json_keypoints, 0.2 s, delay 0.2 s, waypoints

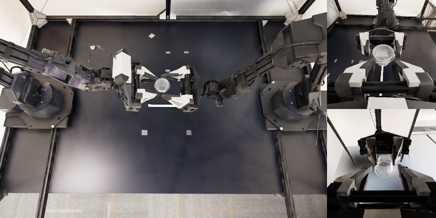R 0 9 193, -6 91 41, -100 -7 0, 58. L -1 24 184, 7 -93 -37, -100 -7 0, 32. Camera -265 8 766, 31 1 -95, 1 -100 0
{"right": {"points": [7.0, -100.6, 143.9, 38.6, 11.4, 192.7, -39.5, 5.9, 193.1]}, "left": {"points": [-9.4, 135.9, 227.6, -27.2, 22.6, 183.8, 24.4, 26.4, 183.6]}}

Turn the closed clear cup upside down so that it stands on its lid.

{"right": {"points": [7.4, -100.6, 144.0, 38.7, 11.6, 192.6, -39.3, 5.7, 193.3]}, "left": {"points": [-9.7, 135.1, 227.3, -22.4, 22.2, 183.5, 19.0, 25.2, 183.3]}}
